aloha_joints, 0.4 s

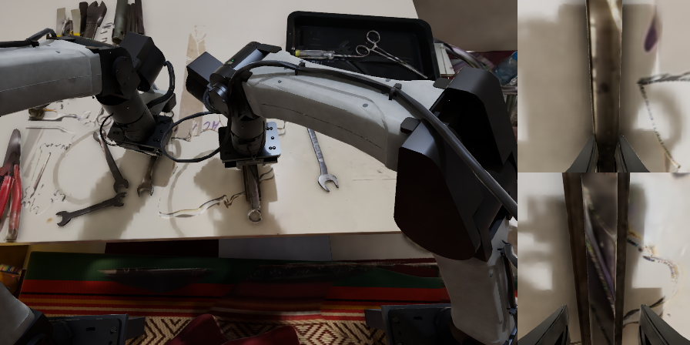R joints 47 133 109 -66 0 42, 305 5 30, 0 -1 -100, 9 -100 1, 46. L joints -19 116 78 -52 0 -6, 345 200 14, 0 0 -100, -23 -97 0, 14. Camera 59 2 557, 39 -2 -92, -3 -100 1
[-0.337, 2.029, 1.357, -0.900, 0.000, -0.107, 0.14, 0.822, 2.320, 1.899, -1.157, 0.007, 0.732, 0.47]

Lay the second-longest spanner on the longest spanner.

[-0.345, 2.038, 1.385, -0.927, -0.006, -0.106, 0.00, 0.817, 2.258, 1.947, -1.239, 0.003, 0.726, 0.47]
